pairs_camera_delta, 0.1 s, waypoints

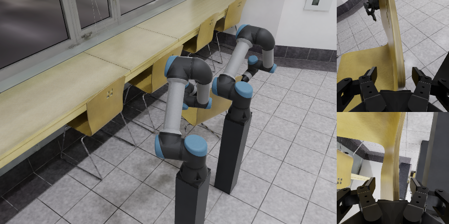R 527 -172 2361, -68 70 -22, 72 58 -38, 62. L 250 -110 2109, 56 25 79, 42 73 -53, 62. Camera 1249, 0 -78 -62

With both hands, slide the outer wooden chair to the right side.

R: position x=-4 y=+8 z=+3 rotation rx=-0.5 ry=-0.5 rz=+0.2 grip=+1 | L: position x=+0 y=+1 z=+0 grip=+1
